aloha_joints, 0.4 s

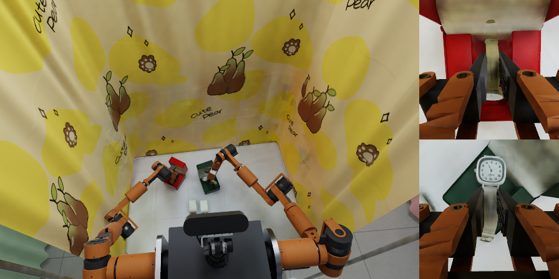R joints 154 -100 -135 -39 41 84 -25, 533 -3 73, 10 18 -98, 87 -50 -1, 13. L joints -118 -82 141 -76 -23 70 -13, 594 209 35, 26 -17 -95, -54 -84 0, 12. Camera -137 13 1481, 57 -2 -82, -8 -100 -3
[-2.061, -1.424, 2.463, -1.319, -0.396, 1.229, -0.234, 0.17, 2.686, -1.749, -2.364, -0.675, 0.718, 1.474, -0.436, 0.18]

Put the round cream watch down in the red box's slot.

[-2.060, -1.427, 2.465, -1.308, -0.392, 1.222, -0.233, 0.10, 2.675, -1.755, -2.332, -0.666, 0.685, 1.466, -0.454, 0.11]
